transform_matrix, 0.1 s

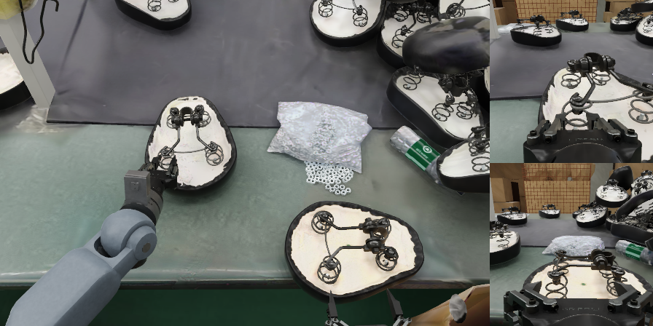R 418 -207 128, 95 14 -28, 14 -99 -1, 103. L 712 224 72, 90 1 -44, 0 -100 0, 32. Camera 137 -25 944, 55 6 -83, 11 -99 0
right matrix: 0.281 0.140 0.950 0.418 0.032 -0.990 0.136 -0.207 0.959 -0.008 -0.282 0.128; gripper: 0.103
left matrix: 0.444 0.005 0.896 0.712 -0.001 -1.000 0.006 0.224 0.896 -0.004 -0.444 0.072; gripper: 0.032

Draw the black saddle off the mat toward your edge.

left matrix: 0.445 0.004 0.895 0.706 0.003 -1.000 0.003 0.223 0.895 0.001 -0.445 0.072; gripper: 0.000
